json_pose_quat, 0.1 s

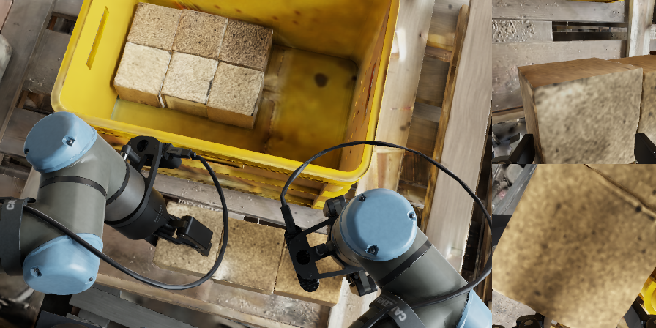R 292 -129 229, 5 1 -100, 84 53 5, 66. L 236 108 245, -13 -44 -89, 1 -90 44, 88. Camera 129 -19 1151, 27 7 -96, 25 -97 0
{"right": {"position": [0.292, -0.129, 0.229], "rotation": [0.020, 0.482, 0.876, 0.015], "gripper": 0.066}, "left": {"position": [0.236, 0.108, 0.245], "rotation": [0.227, 0.972, -0.011, -0.063], "gripper": 0.088}}

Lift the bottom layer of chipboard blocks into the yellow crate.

{"right": {"position": [0.294, -0.126, 0.274], "rotation": [0.018, 0.483, 0.875, 0.021], "gripper": 0.065}, "left": {"position": [0.236, 0.107, 0.289], "rotation": [0.229, 0.971, -0.012, -0.062]}}
